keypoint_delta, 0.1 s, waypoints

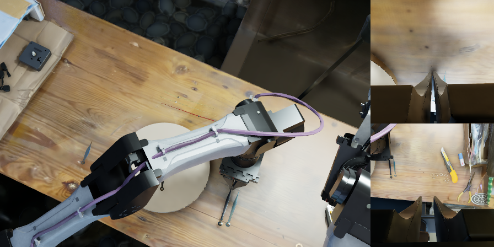R 236 790 191, 15 88 45, 94 1 -34, 16. L 102 1098 274, -3 100 -2, 94 2 -35, 2. Camera 1111, 0 94 35, 100 0 0

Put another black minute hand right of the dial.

R499500499498500501507499498 L501498500504501500496501503
